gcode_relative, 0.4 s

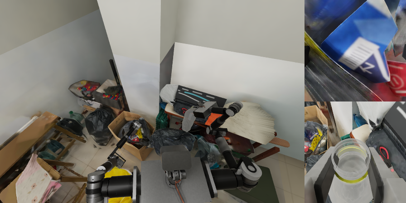R 475 -242 680, 62 42 -66, 56 -83 0, 23. L 530 366 127, -8 36 -93, 33 -87 -37, 82. Camera -88 80 1476, 63 -1 -77, -6 -100 -3

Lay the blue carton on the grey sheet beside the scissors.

T1 G91 G1 X0.0 Y0.0 Z0.0 A0.0 B0.0 C0.0 S18.4
T2 G91 G1 X0.0 Y3.8 Z-7.1
